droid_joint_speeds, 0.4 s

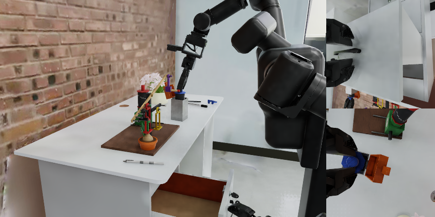R joints 7 -157 1 -109 -157 42 -2, 438 -313 160, 30 3 -95, 10 -99 0, 26. L joints 60 7 5 -101 73 21 -53, 109 139 -179, 86 -49 -13, 12 -6 99, 29. Camera 55 958 423, 34 -90 -27, -94 -35 0

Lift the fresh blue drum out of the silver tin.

[-0.07, -0.04, -0.02, 0.12, -0.01, 0.17, 0.06, 1.00, 0.00, 0.00, 0.00, 0.00, 0.00, 0.00, 0.00, 0.64]
